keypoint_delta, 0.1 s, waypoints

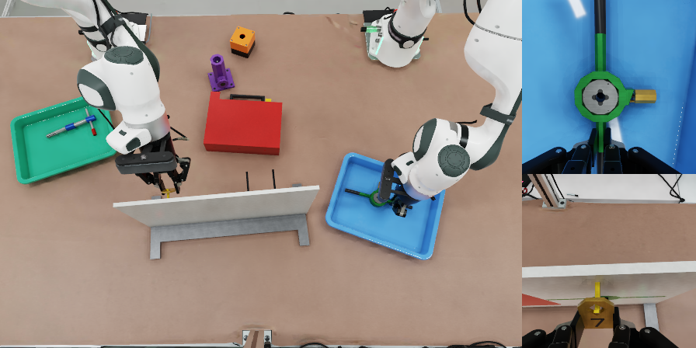R -245 810 245, 5 87 -49, -100 1 -8, 34. L 409 1024 263, 0 100 0, 28 0 96, 11. Camera 1043, -1 94 33, 100 1 0

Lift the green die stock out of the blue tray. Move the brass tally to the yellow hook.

R501504494466500498534499503 L499499500498501490504501512
